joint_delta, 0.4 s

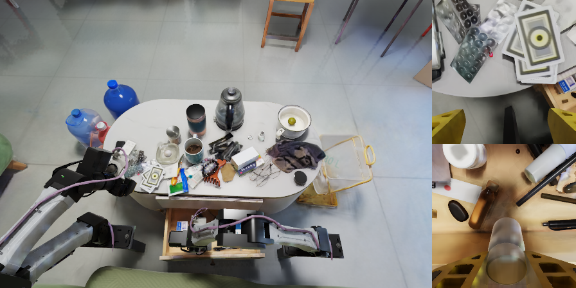R joints 90 149 88 -29 2 86, 5 37 -169, 3 0 -100, 7 -100 0, 26. L joints -19 47 38 -56 3 5, 178 310 115, 38 -18 -91, -42 -91 0, 66. Camera -106 -44 901, 50 3 -87, 4 -100 -1

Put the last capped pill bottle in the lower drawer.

R503546510530520508494 L500500500500500500499
